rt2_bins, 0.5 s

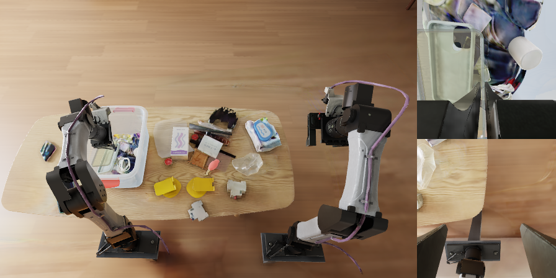R 278 -360 302, 45 -1 -89, -1 -100 0, 87. L 341 412 144, 38 -12 -92, 9 -98 16, 5. Camera -129 11 961, 53 1 -85, 2 -100 0

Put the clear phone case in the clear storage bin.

0 128 128 128 128 128 128 0 128 129 120 128 128 128 255
